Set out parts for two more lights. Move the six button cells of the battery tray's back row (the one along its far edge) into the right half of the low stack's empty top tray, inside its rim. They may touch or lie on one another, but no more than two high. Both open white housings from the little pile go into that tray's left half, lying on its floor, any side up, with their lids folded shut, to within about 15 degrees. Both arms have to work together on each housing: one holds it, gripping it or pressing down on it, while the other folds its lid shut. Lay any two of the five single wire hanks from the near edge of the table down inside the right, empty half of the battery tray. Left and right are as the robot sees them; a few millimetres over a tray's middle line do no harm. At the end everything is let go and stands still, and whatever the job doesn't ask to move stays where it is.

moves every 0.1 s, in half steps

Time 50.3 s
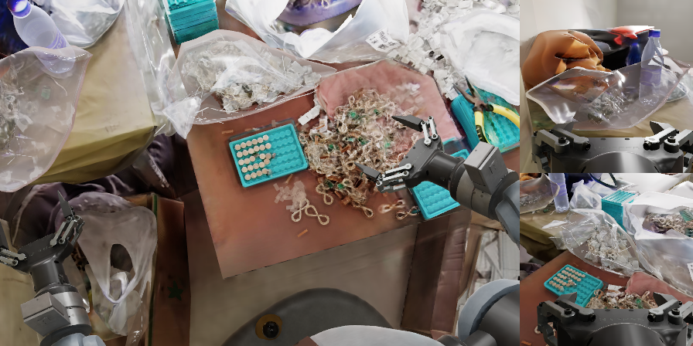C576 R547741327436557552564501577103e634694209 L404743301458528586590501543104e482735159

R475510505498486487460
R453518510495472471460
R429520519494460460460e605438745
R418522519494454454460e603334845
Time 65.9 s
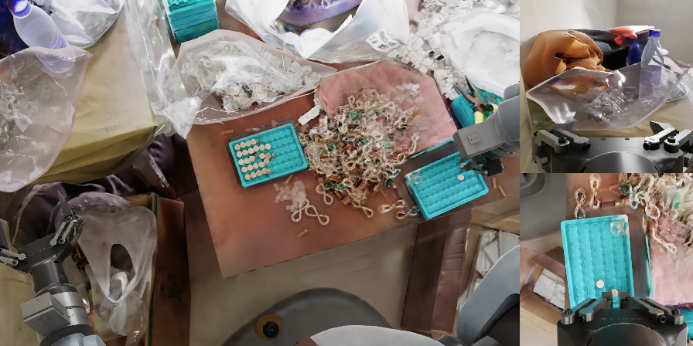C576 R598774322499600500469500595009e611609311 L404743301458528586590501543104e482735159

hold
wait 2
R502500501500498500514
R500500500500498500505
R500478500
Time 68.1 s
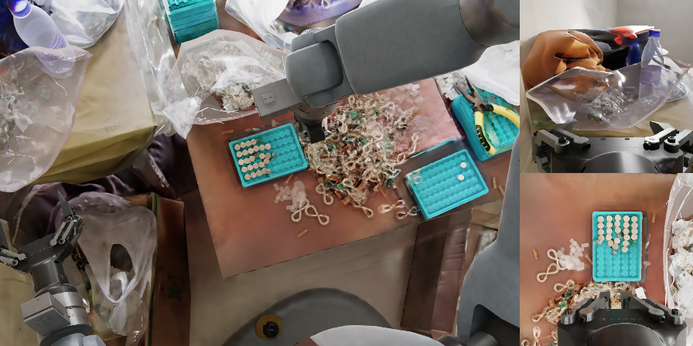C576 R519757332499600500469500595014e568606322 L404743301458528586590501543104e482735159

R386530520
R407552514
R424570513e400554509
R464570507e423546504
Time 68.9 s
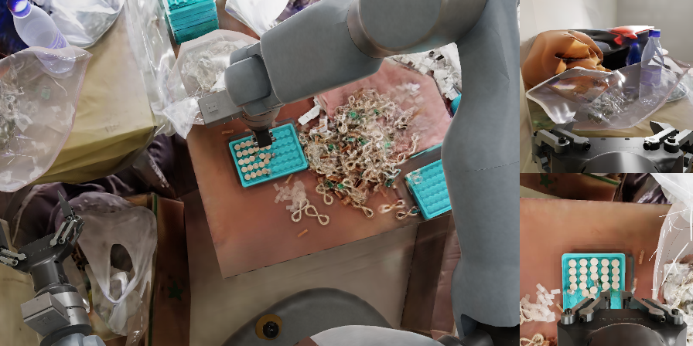C576 R501773335499600500469500595014e546620326 L404743301458528586590501543104e482735159

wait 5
R498500499
R496502499
R498506499
R501508498
R499510496
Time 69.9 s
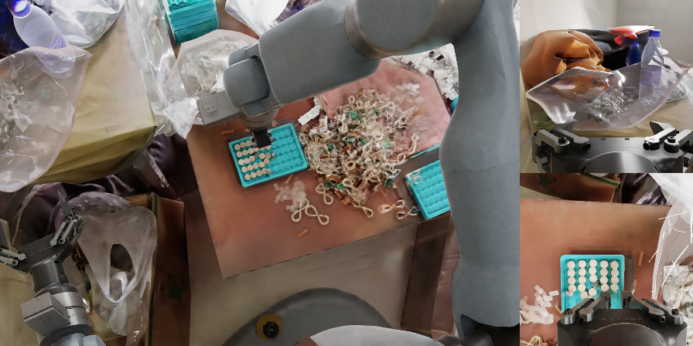C576 R500774335499600500469500595014e545621326 L404743301458528586590501543104e482735159

R497510497
R493508496
R491504495e485500495
R493502496e487498496
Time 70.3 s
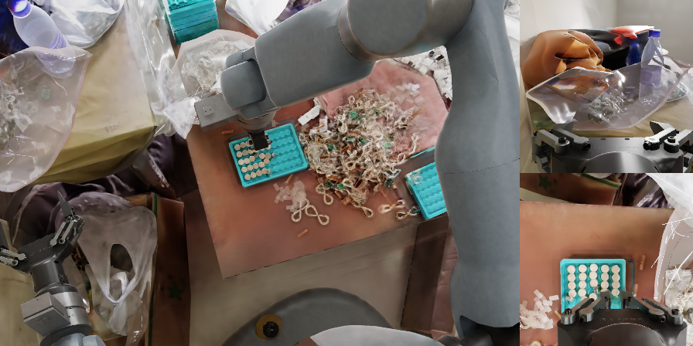C576 R499776334499600500468500595014e544622326 L404743301458528586590501543104e482735159

hold
R499500502500502500486
R500500500500502500486
R500500500500500500491
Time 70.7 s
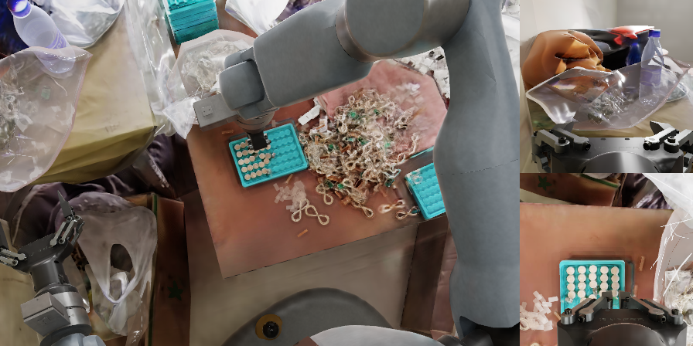C576 R499776334499600500469500595009e543621325 L404743301458528586590501543104e482735159

R501500498500500500491
R501500498500500500491
hold
R501478498
R501456498
R520430498
R542416493
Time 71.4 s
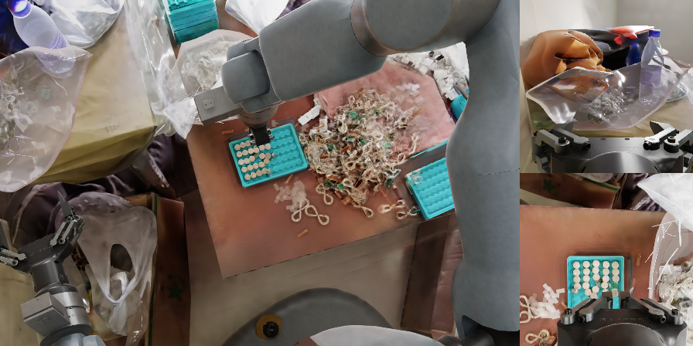C576 R501765334499600500469499595009e548613323 L404743301458528586590501543104e482735159

R578430486
R602450479
R619474472e575450478
R618484474e573460478
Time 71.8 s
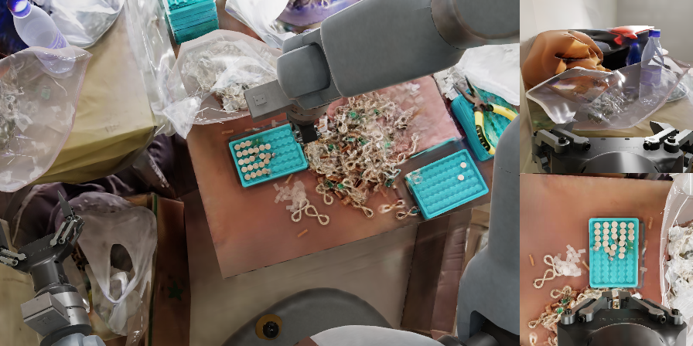C576 R522756331499600501469499595009e564602319 L404743301458528586590501543104e482735159

R623494473
R621498472
R619500472
R618498474
